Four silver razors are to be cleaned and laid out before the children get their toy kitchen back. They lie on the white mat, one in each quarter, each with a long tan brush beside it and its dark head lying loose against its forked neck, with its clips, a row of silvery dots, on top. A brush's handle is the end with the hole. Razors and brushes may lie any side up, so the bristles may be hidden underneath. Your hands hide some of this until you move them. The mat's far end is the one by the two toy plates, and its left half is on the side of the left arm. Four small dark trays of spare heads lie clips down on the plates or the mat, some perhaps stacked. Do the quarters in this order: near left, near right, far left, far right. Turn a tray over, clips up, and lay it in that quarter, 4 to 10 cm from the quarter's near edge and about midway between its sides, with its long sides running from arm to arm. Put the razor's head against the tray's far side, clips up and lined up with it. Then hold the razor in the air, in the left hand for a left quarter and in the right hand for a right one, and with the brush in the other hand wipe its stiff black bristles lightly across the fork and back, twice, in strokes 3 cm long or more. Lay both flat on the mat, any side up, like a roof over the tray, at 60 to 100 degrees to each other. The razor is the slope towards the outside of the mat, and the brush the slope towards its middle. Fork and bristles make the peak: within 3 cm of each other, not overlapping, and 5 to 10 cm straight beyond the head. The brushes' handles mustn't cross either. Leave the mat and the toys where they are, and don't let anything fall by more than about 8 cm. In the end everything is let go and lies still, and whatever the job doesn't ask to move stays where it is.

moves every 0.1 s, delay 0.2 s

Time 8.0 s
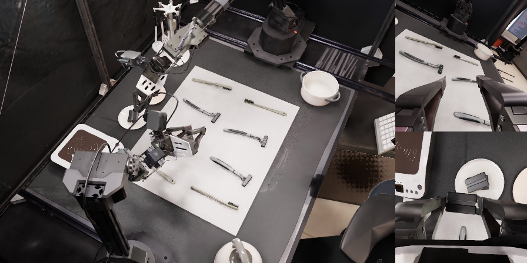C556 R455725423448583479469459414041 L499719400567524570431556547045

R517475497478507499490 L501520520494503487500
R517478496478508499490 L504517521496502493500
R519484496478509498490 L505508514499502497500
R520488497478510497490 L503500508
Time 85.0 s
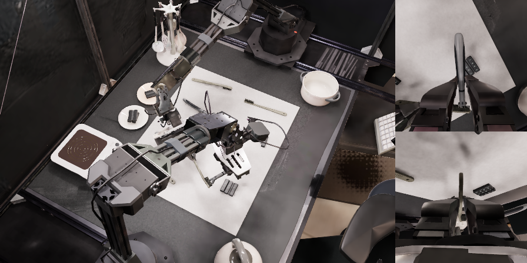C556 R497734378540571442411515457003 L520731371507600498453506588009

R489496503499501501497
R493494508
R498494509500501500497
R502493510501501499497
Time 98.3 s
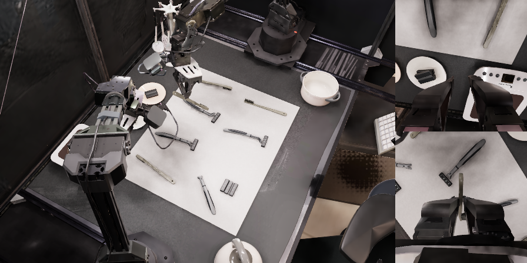C556 R491712420495596471547477415003 L446731408489599507528496596029

R507503487504486506497 L499506537502492504515
R506503487503486506497 L505507539502492504514
R506504486503486506497 L508508539502492504508
R507504485504484506497 L508512530501494503500
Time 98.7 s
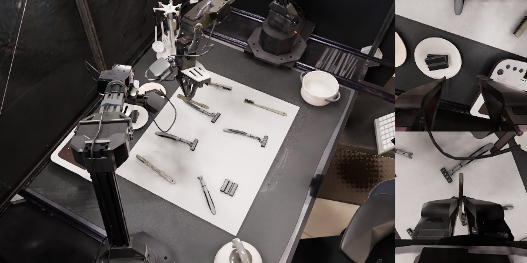C556 R493712418493596474562484423003 L443735420483598505516497599053

R508503483505481508497 L506515523501495501500
R510503483505479508497 L505515514500497500500
R510504482505479508497 L504515509499499500500
R510504482505480508497 L504506506
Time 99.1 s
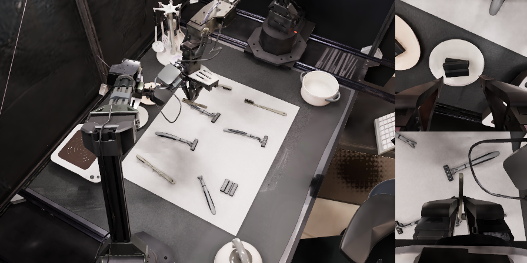C556 R496712415489597477578494438003 L444743428481598502509500600054

R510504482505480509497 L504498505
R510503482505479509497 L504494504
R510505483505479508497 L504493504
R510504482505479508497 L504493504
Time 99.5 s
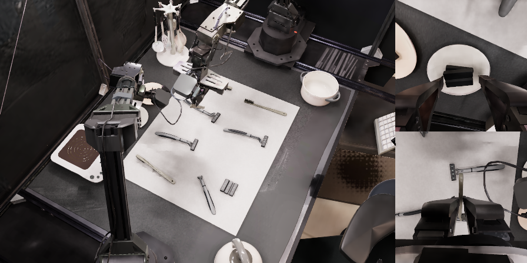C556 R499712411485597480592506460003 L444746428481598500509502600054

R510504482505479508497 L503493504
R510504483505478509497 L503493504
R511504482505478509497 L503493503
R510504483505480508497 L502494503
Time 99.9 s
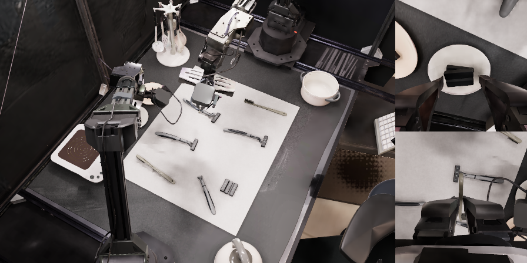C556 R502712408480596481598518487003 L445746428481598501509501600054

R510505485504483506497 L501494502
R509506487504486505497 L500495501
R507506487503487505497 L500496501
R508506488503487505497
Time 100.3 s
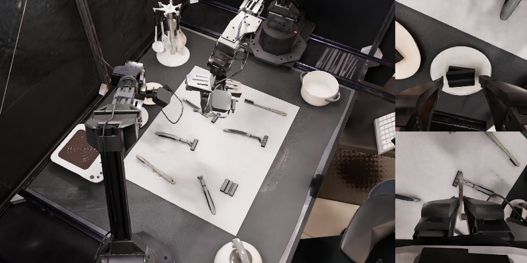C556 R504711405475595481596527509003 L445745429481598502509500600054

R509506487503487505497
R509507490503490503497
R507508493502494501497
R505509495
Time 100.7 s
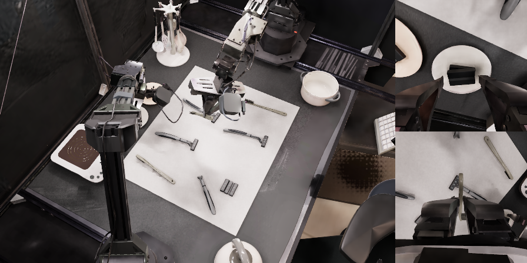C556 R505710402472594480591532524003 L445744429481598502509500600054

R504510496
R504508497
R504508497
R504507496
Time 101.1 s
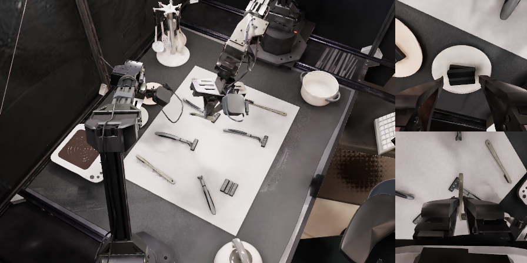C556 R506710402472594479591533526003 L445744429481598502509500600054

R503505497
R501503499
hold
hold
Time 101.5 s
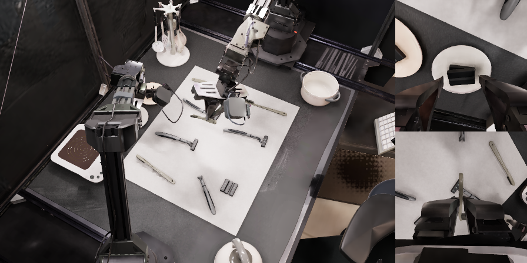C556 R507712401473594480591532527003 L445744429481598502509500600054

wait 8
R503496497501495504497
R506494495502490507497
R510501492505484508497
R512508491507480507497
R510511490509480507497
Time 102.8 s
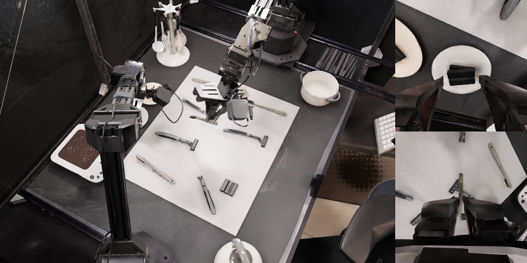C556 R508712399469593480586536537003 L445744429481598502509500600054

R508514490510480507497
R509514489510480508497
R508512488509480508497
R509512487509480507497
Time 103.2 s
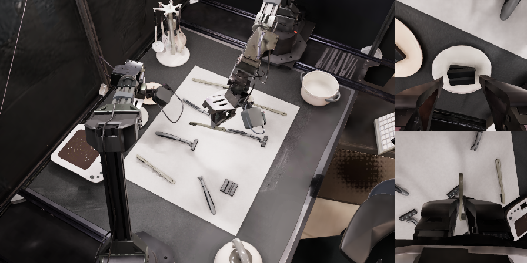C556 R511717396467593483571537561003 L445744429481598502509500600054

R509512488509480507497
R507511488509481507497
R508511487509481508497
R508511487509480508497
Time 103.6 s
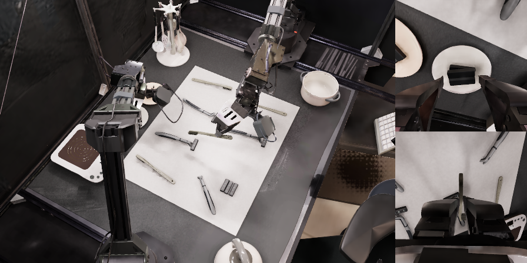C556 R514723393463592486551533580003 L445744429481598502509500600054

R509511486509480508497
R508512487509480507497
R508512487509480507497
R508511487509480508497
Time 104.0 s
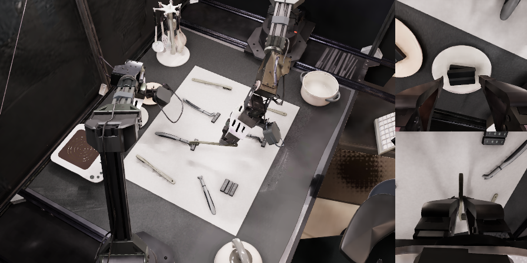C556 R517728389459590487527525593003 L445744429481598502509500600054

R508510487509480508497
R509511487510480508497
R508511487510479508497
R507512490509483506497
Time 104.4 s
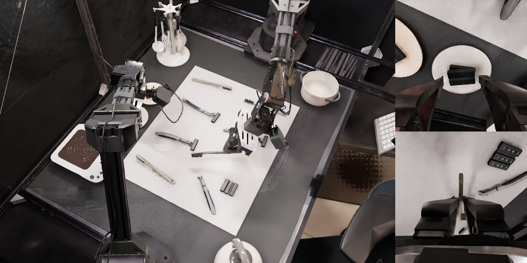C556 R520733386455588488502515599003 L445744429481598502509500600054

R504513492508487504497
R502513495505492502497
R500512497504496501497
R500509498503498501497
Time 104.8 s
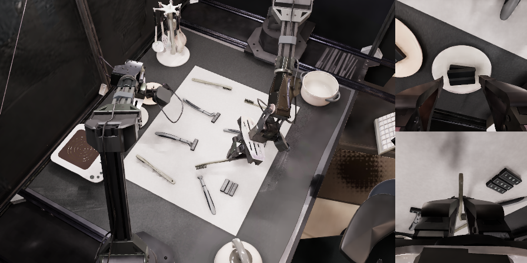C556 R522739384453588489485504599003 L445744429481598502509500600054

R500504497
R499503498
R500504498501498500497
R500506499
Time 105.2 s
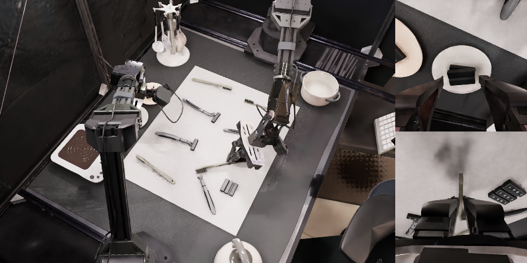C556 R522743384453588491484502599003 L445744429481598502509500600054

R500508499502499500497
R500508499
R500506500
R500503500
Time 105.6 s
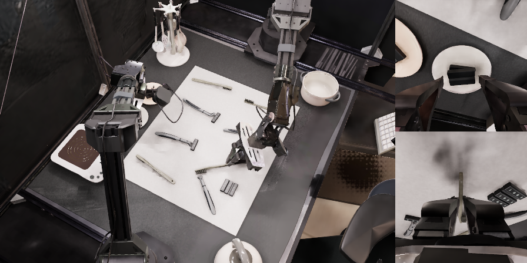C556 R521745383453588491483501599004 L445744429481598502509500600054

hold
hold
hold
hold
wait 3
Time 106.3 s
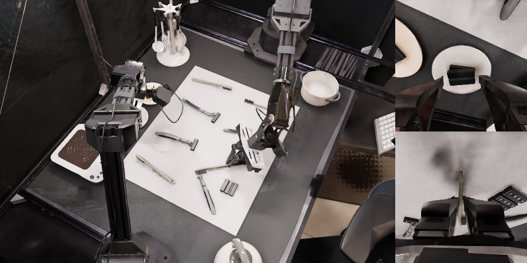C556 R521745383453588491483500599003 L445744429481598502509500600054

hold
R500496505
R500491509501500499497
R500495508
R499499504
R498499502
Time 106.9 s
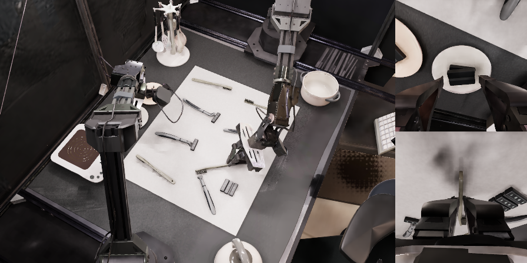C556 R522745384453588492482499598003 L445744429481598502509500600054

R498499503
R497499503
R498499503
R498499503
R498499503
R498499502
R498499503
R498499502
R498499502
R498499502
R499499501
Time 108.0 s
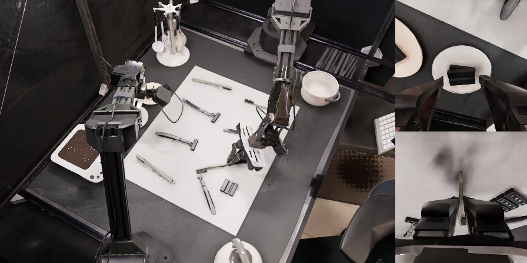C556 R522745384453588492482499598003 L445744429481598502509500600054

hold
hold
hold
hold
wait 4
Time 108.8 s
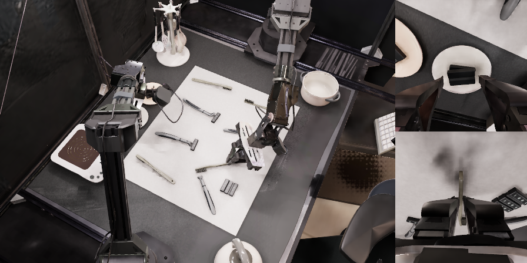C556 R522745385454588493482499598003 L445744429481598502509500600054

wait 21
R500500500500500500514 L500500500500500500460
R500500500500500500513 L500500500500500500460
R501499500500500500509 L499500500500500500460
R500500500 L500500500500500500460
L500500500500500500460
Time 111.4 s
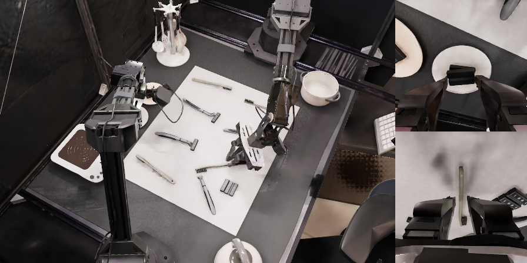C556 R522745385454588493483499598015 L445744429481598502509500600041

L499500500500499500460
L501490502503500500490
L501480503506501500490
L509473505512500497490
L518476503515500495490
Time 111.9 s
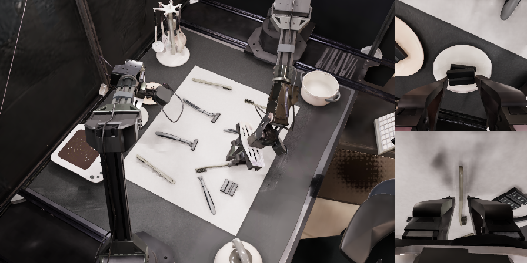C556 R522745385454588493483499598015 L445741430481598505509496599041

R501491497497500500500 L526481497517499492490
R500481494493500500500 L532484493518498491490
R501476494488495498500 L534486489519497489490
R502478497485491497500 L535488487518497489490
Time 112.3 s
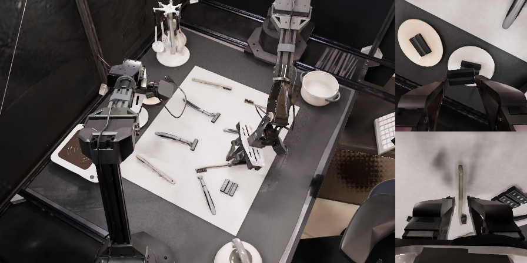C556 R522742383453588490483503598015 L452732431488596526507475597041

R502485506484487496508 L534487486518497488490
R501488511483486495508 L535488486518497488490
R502492517483487496509 L535491485518495487490
R502493519483488497506 L537496484517495486490
